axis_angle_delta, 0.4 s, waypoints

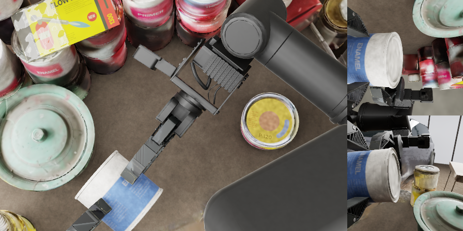R 262 112 194, -42 86 -30, 23 -22 -95, 81. L 229 178 195, 39 -87 -30, 2 -32 95, 79. Camera 105 100 1107, 24 -10 -96, -40 -92 0

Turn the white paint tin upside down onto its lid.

right position: -0.9 -0.3 0.6; rotation: -0.32 0.83 -0.45 15.8; gripper: 7.4
left position: -0.3 -1.3 0.7; rotation: -0.45 0.68 0.58 17.9; gripper: 7.4
